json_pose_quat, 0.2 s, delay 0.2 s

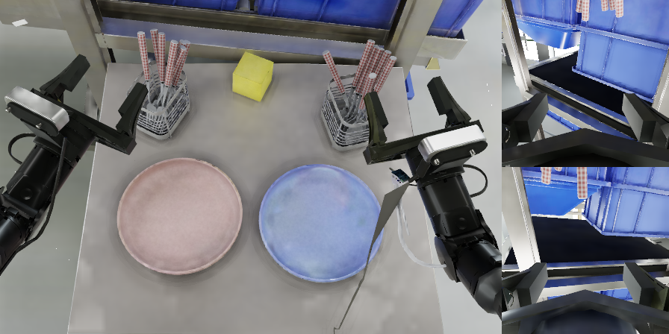R 406 -220 265, 94 29 16, -29 96 1, 84. L 424 186 258, 88 -46 12, 46 89 -1, 84. Camera -2 8 860, 44 -3 -90, 1 -100 3
{"right": {"position": [0.406, -0.220, 0.265], "rotation": [0.754, -0.092, 0.641, 0.115], "gripper": 0.084}, "left": {"position": [0.424, 0.186, 0.258], "rotation": [0.727, 0.156, 0.644, -0.181], "gripper": 0.084}}

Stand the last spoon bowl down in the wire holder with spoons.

{"right": {"position": [0.405, -0.219, 0.252], "rotation": [0.740, -0.097, 0.655, 0.115]}, "left": {"rotation": [0.727, 0.156, 0.644, -0.180]}}
